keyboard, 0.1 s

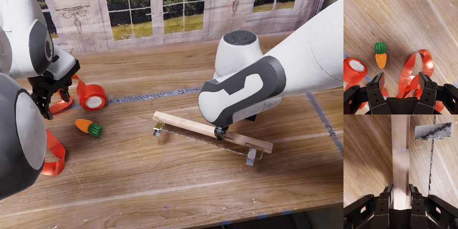R 143 773 568, 0 100 -1, -35 -1 -94, 27. L -302 672 576, 0 100 0, -46 0 -89, 60. Camera 860, 0 78 63, 100 0 0

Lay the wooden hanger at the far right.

R> d5 w6 x26 L> x1
